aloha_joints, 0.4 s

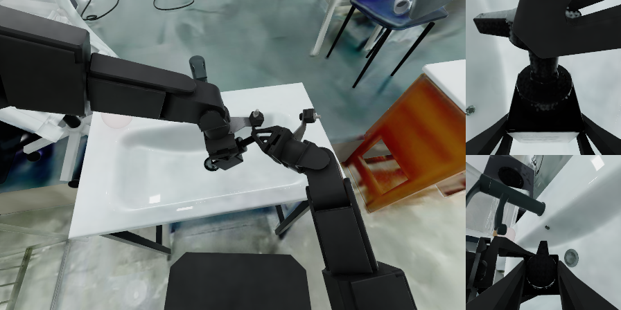R joints 1 1 11 -106 -56 -13 48, 520 -37 84, 65 67 -36, 10 -55 -83, 35. L joints 76 -25 -112 95 73 -1 -54, 504 50 50, 4 -16 -99, -98 -21 0, 63. Torso joints 60. Base. Camera 217 25 513, 50 1 -87, 2 -100 0
[1.331, -0.440, -1.961, 1.656, 1.270, -0.024, -0.944, 0.63, 0.013, 0.015, 0.200, -1.851, -0.977, -0.234, 0.838, 0.35, 0.060, 0.000, 0.000, 0.000]

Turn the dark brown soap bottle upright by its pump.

[1.244, -0.585, -1.941, 1.680, 1.134, -0.119, -0.631, 0.51, 0.006, 0.002, 0.385, -1.943, -0.642, -0.390, 0.852, 0.30, 0.060, 0.000, 0.000, 0.000]
